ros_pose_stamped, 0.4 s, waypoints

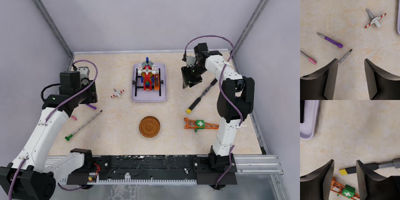R 407 -206 93, 20 35 -92, 36 -90 -26, 41. L 289 288 186, 71 2 -71, 2 -100 -1, 49. Camera -114 -18 855, 49 2 -87, 0 -100 -2
right_pose: {position: {x: 0.4065, y: -0.2056, z: 0.0931}, orientation: {x: -0.965, y: -0.163, z: -0.132, w: 0.158}}
right_gripper: {position: 0.0415}
left_pose: {position: {x: 0.2887, y: 0.2880, z: 0.1860}, orientation: {x: -0.923, y: -0.006, z: -0.384, w: 0.006}}
left_gripper: {position: 0.0489}

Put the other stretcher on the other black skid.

right_pose: {position: {x: 0.3923, y: -0.2606, z: 0.1025}, orientation: {x: -0.990, y: 0.031, z: -0.135, w: 0.038}}
right_gripper: {position: 0.0407}
left_pose: {position: {x: 0.2883, y: 0.2857, z: 0.1860}, orientation: {x: -0.924, y: -0.003, z: -0.383, w: 0.003}}
